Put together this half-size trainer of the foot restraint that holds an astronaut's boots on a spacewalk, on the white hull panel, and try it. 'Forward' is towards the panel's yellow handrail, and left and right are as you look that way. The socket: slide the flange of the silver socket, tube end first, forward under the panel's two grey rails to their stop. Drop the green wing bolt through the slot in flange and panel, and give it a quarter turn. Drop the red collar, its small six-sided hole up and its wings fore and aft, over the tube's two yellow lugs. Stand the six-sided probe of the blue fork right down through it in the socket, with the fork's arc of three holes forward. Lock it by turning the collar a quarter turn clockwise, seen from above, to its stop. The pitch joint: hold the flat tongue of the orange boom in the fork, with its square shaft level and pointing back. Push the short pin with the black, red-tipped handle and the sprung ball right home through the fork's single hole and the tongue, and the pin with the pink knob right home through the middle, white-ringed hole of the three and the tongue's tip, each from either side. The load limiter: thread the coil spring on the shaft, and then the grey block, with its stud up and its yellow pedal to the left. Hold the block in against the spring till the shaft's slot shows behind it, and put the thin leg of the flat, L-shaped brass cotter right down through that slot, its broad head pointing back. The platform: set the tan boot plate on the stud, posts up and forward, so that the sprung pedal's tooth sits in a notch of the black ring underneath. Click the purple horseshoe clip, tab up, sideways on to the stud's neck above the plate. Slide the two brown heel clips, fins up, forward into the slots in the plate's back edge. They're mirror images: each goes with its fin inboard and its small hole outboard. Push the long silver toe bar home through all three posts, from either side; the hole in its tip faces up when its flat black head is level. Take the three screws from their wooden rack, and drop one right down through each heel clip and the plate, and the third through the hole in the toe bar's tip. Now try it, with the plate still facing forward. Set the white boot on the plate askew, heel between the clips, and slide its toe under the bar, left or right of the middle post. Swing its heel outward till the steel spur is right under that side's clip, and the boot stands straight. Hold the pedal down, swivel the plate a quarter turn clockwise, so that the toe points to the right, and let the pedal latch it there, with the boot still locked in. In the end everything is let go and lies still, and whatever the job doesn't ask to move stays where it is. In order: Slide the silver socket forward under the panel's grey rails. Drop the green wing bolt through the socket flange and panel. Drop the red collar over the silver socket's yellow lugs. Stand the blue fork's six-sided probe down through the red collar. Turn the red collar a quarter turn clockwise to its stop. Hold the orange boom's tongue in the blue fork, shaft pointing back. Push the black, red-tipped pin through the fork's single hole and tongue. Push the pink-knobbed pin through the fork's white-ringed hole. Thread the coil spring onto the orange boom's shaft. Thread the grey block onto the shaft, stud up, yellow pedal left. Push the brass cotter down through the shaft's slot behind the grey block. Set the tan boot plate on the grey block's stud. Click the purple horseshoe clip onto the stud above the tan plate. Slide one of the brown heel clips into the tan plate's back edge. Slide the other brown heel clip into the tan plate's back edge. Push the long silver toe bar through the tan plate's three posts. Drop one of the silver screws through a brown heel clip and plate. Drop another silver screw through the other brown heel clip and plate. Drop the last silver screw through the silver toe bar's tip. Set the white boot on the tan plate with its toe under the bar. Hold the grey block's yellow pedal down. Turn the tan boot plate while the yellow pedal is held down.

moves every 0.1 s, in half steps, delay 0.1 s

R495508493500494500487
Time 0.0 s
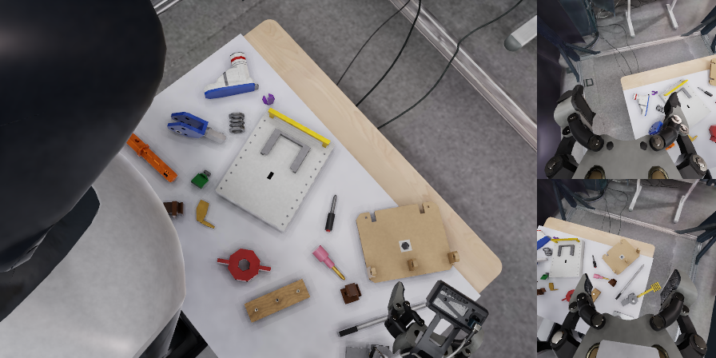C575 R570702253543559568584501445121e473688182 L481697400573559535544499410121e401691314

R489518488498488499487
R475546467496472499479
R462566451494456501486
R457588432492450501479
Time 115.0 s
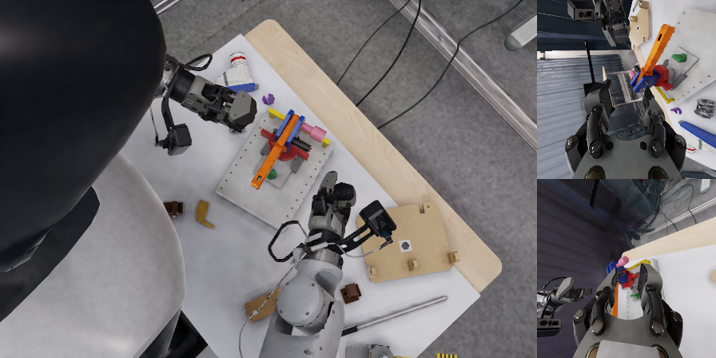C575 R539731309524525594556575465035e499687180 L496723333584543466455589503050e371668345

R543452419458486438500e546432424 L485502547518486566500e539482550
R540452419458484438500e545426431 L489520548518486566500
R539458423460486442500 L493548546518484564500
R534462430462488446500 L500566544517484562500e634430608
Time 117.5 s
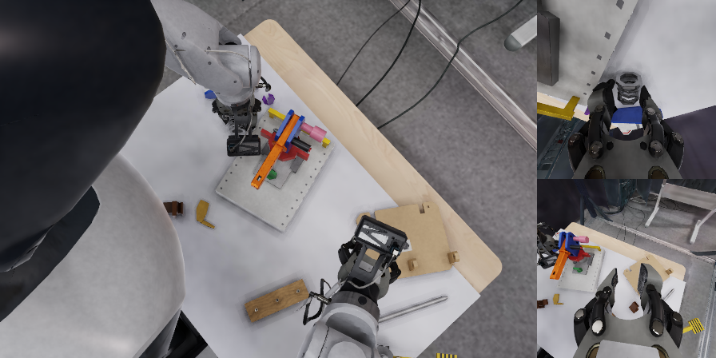C575 R552717283537547580591500458035e516661159 L489776355500600500400500495038e434656362

L496502499500500500463
L496502499500500500463
L497502500500500500463
L497502500
L496502502
L496502502
L496502502
L496502502
L496502502
L497502500
L497502500
L497496500
L497490500
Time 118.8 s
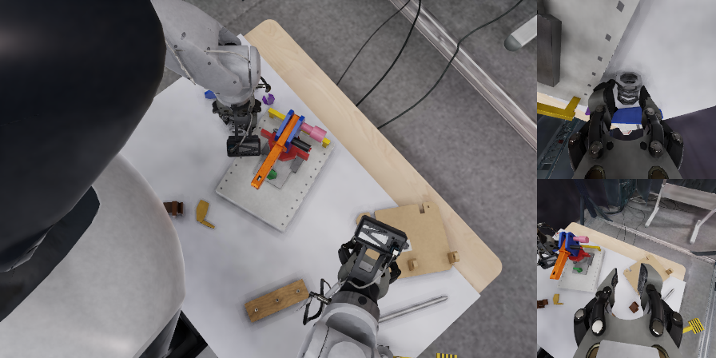C575 R552717283537547580591500458035e516661159 L489776355500600500400500495037e434656363

L500466497
L505442497498500496490
L512416482496506486490e478432544
L510400469495510481490e468418546
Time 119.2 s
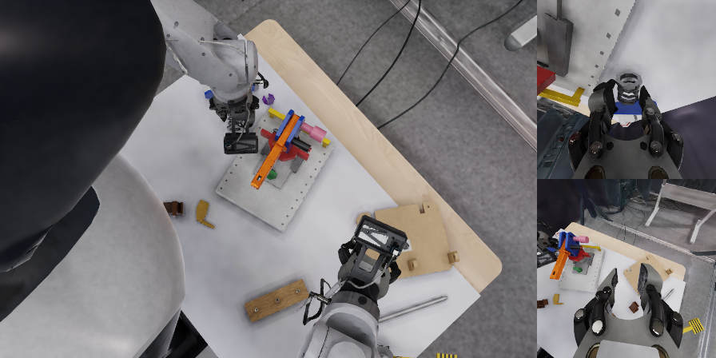C575 R552717283537547580591500458035e516661159 L488769354502600499400502495037e430651366

L509392451494516469490
L512392438491518460490
L510402418488522454490
L512410409487524449490
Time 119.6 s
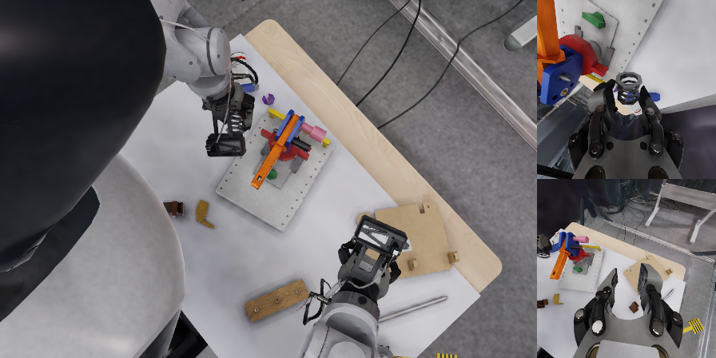C575 R552717283537547580591500458035e516661159 L491748343527596492404527506037e418639374

L508430398484526443490
L508442391484528441490e455498502
L501476388484530441490e482524493
L502498383485530439490
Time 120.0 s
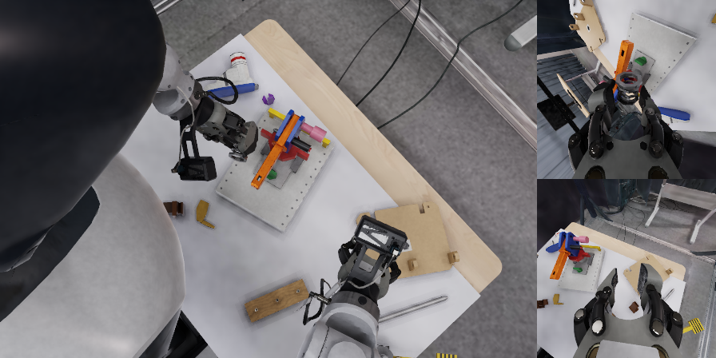C575 R552717283537547580591500458035e516661159 L496733322563573474429568518037e407638375

L498538398486526447490
L499562409487524453490
L503568451494516472490
L507558482497508487490
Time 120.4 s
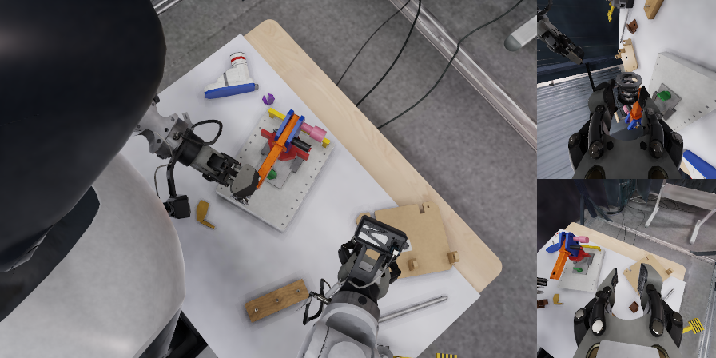C575 R552717283537547580591500458035e516661159 L497738304580541456464591521037e411651370

L513528503498504493490
L509512508
L509500505
L507496501
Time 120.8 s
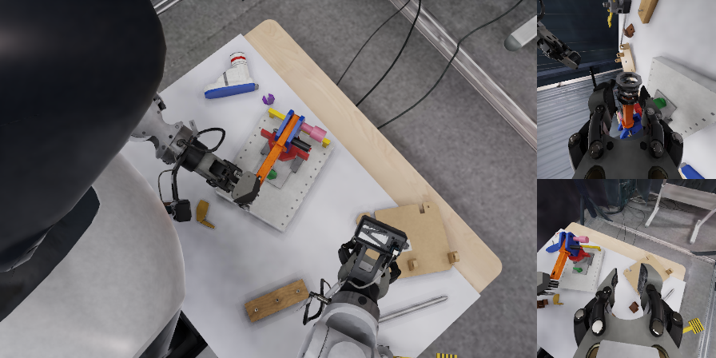C575 R552717283537547580591500458035e516661159 L498745304580538453468593521037e414657367

L506496499
L506496499
L506496499
L506496499
L506496499
L504498498
hold
